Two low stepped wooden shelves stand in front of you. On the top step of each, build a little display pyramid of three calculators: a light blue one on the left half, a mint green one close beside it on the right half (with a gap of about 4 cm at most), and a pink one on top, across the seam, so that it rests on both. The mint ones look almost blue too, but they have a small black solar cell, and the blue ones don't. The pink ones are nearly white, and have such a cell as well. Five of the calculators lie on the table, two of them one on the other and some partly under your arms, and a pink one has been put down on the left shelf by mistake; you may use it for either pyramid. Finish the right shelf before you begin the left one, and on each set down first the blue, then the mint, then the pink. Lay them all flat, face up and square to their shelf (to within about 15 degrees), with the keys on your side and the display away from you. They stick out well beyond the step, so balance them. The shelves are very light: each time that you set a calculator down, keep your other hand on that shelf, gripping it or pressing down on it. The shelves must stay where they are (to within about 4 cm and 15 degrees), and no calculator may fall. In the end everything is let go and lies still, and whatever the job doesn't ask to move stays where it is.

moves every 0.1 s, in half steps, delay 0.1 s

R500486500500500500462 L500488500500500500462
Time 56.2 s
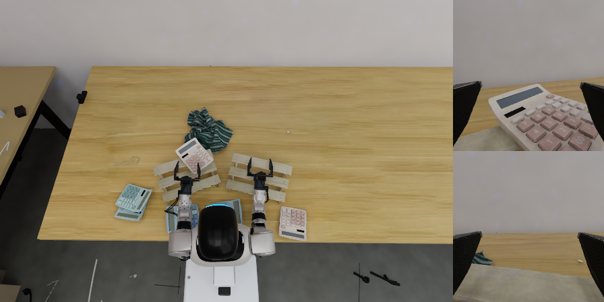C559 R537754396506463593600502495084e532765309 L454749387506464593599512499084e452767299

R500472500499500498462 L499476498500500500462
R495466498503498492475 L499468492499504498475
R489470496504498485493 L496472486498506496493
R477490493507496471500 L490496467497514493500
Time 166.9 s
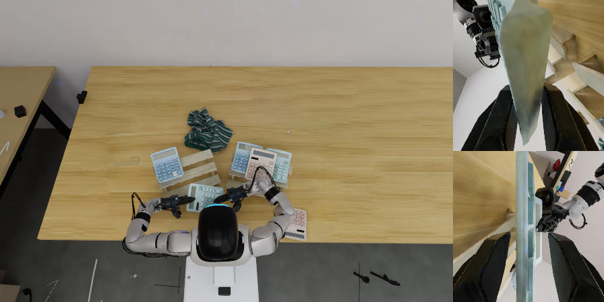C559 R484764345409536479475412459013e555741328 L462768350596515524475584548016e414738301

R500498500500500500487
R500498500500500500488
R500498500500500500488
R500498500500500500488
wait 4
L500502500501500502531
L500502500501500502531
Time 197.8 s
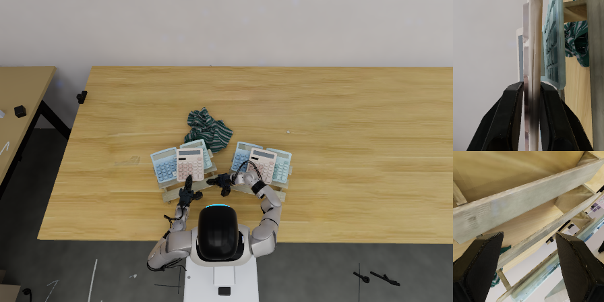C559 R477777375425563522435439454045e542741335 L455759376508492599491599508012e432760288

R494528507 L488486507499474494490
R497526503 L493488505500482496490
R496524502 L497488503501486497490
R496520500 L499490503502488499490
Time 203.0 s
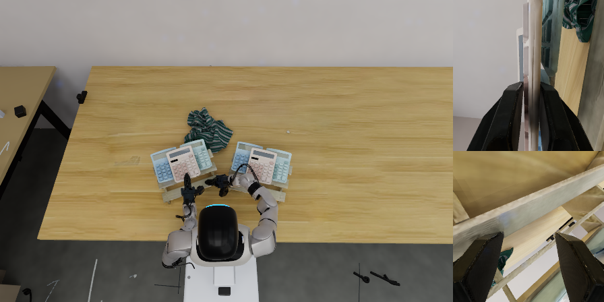C559 R475782378424560525437439452045e539743335 L451762379486492599497600507012e442765291

R507516490496498495500 L500500500500500500535
R505516491496498495500 L500500500500498500535
R505516491496498495500 L500502500498500501528
R505516491496500495500 L499504498498500501509
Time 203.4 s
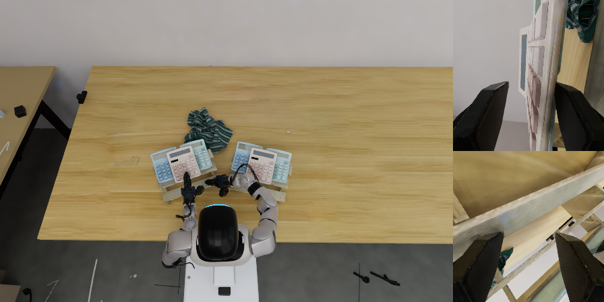C559 R475782378423559525437438453045e539743335 L451762379486492599497600508041e442765291

R505516491498498495500
R505516491497498493500
R507516490497500493500
R505516491497500493500
R505516491498500495500 L503502492
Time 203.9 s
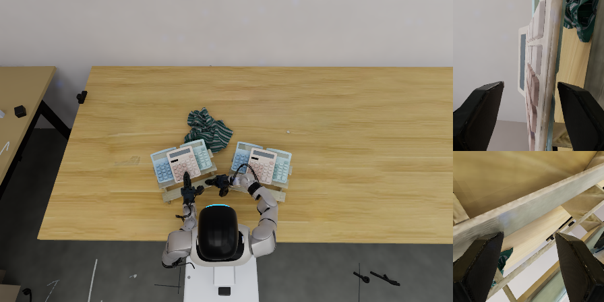C559 R475782378424559525437439452045e539743335 L451762379486492599496600507046e442765291

R507518490496498495500 L504502483
R507516490496498495500 L509500466
R507516490496500495500 L510498452
R505502491496500495500 L511496445
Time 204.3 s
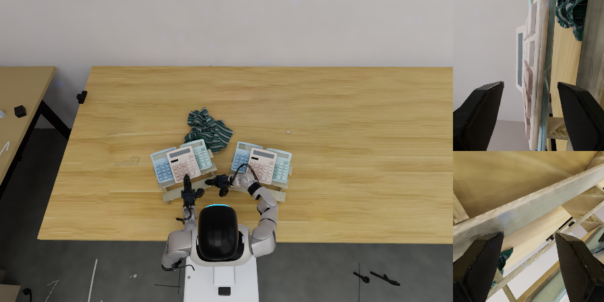C559 R475782378423559525437439452045e539743335 L452763375486494599496600506046e442765287

R505486491496500495500 L511494445
R512474488496498495500 L511490456
R511462491 L510488467
R505454498 L509488476
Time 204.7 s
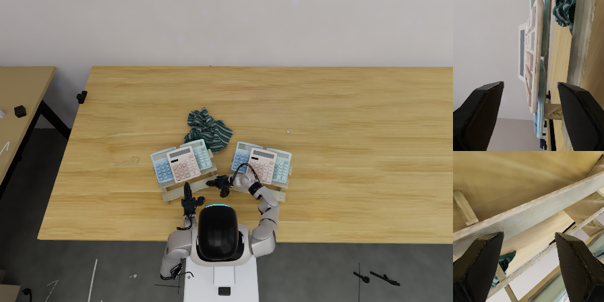C559 R477782376427565523433442454045e540742335 L453763366486493599496600506046e443763279

R496450502501500508500 L506490480
R497454503503500507500 L506494484
R494460507503500507500 L504496489
R494460507505500507500 L505496491
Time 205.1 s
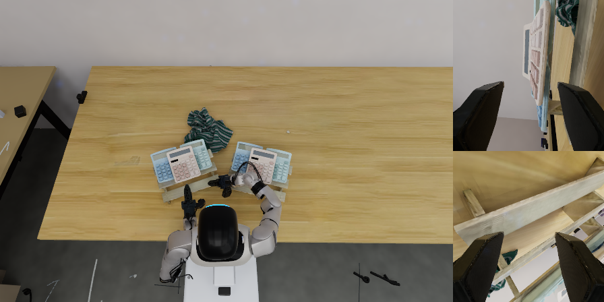C559 R479779374428566522433442455045e542741335 L453762363486492599496600507046e443762277

R492466508505500507500 L504498494
R492470508506500508500 L502498495
R491474508503500507500 L503502497
R493476510503500507500 L503502497
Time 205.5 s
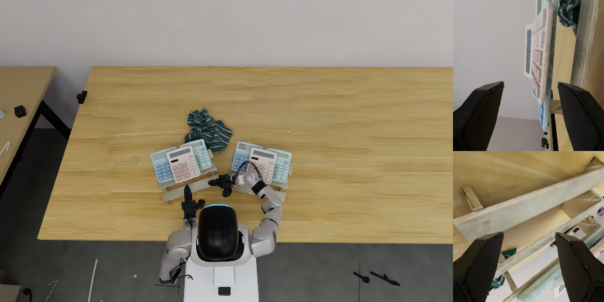C559 R479777374428566522433442454045e543741335 L453761362486492599496600508046e443762276

R492478508503500507500 L503502497
R491476508505500507500 L503502497
R492480508505500507500
R496486506
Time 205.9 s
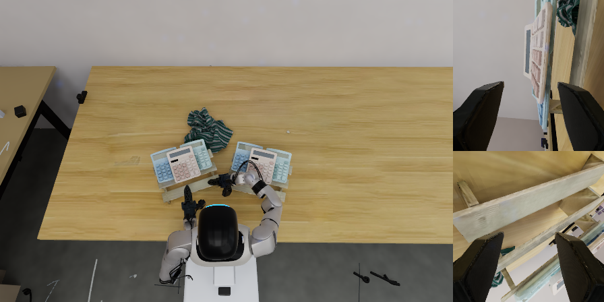C559 R479776375427564523434441454045e543740335 L453761362486492599496600507046e443762276

R499494503
hold
hold
hold
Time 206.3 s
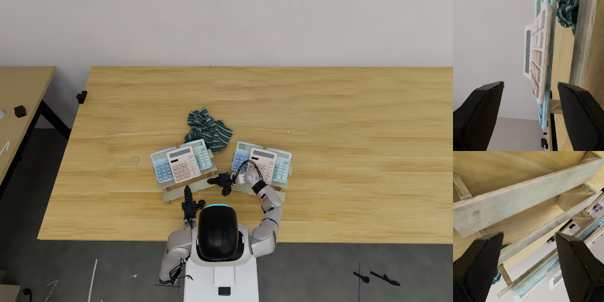C559 R478774375426563524435440453045e543740335 L454761362486492599496600507046e443762276

hold
R503496501
R503496501
hold
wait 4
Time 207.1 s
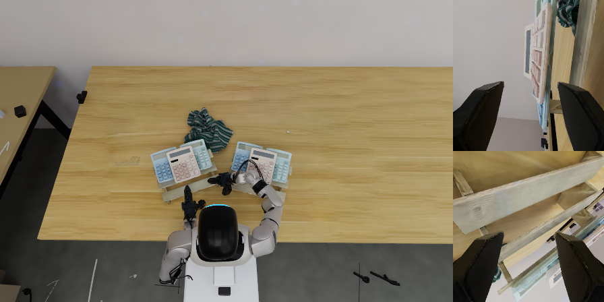C559 R479774375426563524435441453045e543740335 L454761362486492599496600507046e443762276

hold
hold
hold
hold
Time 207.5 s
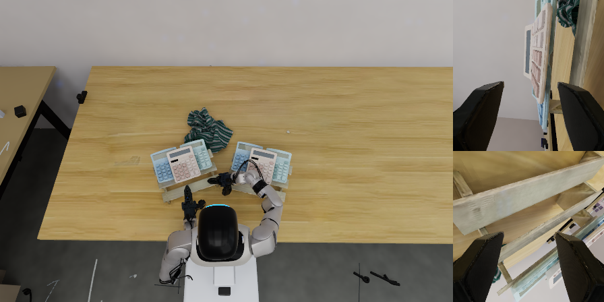C559 R479774375426563523435440453045e543740335 L454761362486492599496600507046e443762276

hold
hold
hold
hold
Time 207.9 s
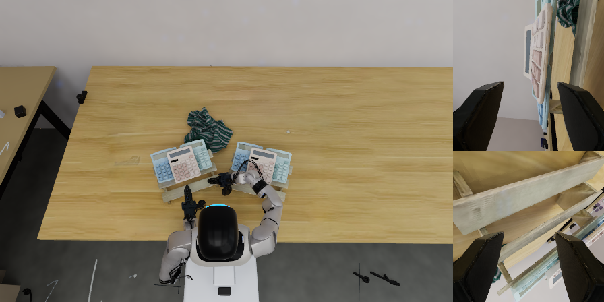C559 R479774375426563523435440453045e543740335 L454761362486492599496600507046e443762276

hold
hold
hold
hold
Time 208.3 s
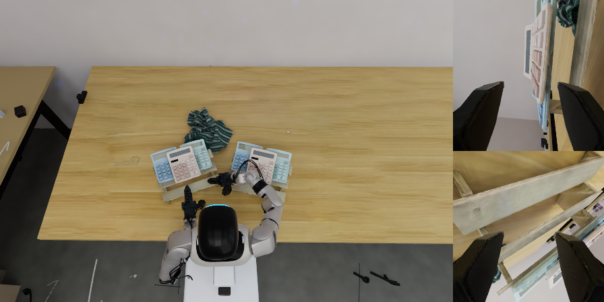C559 R479774375426563523435440453045e543740335 L454761362486492599496600507046e443762276

done
